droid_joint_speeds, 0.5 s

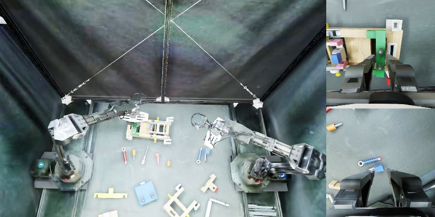R joints -31 -22 33 1 66 1, 138 -222 184, 11 17 -98, 86 -51 1, 22. L joints 39 16 12 0 62 -47, 243 155 75, 0 0 -100, 9 100 0, 18. Camera -215 28 1236, 44 -2 -90, 1 -100 3

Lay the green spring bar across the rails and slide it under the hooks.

[0.00, 0.00, 0.00, 0.00, 0.00, 0.00, 0.64, 0.00, 0.01, 0.00, 0.00, -0.01, 0.00, 0.94]
